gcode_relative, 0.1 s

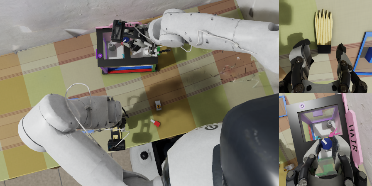R 494 157 231, 24 60 -76, 93 -37 0, 24. L 194 294 41, -24 3 -97, 16 99 -1, 53. Camera 209 171 1185, 8 -1 -100, -25 -97 -1

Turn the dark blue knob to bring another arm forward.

T1 G91 G1 X-0.1 Y0.0 Z0.0 A0.0 B0.1 C-3.6 S0.0
T2 G91 G1 X0.5 Y-0.3 Z-3.4 A0.0 B0.0 C0.0 S53.6
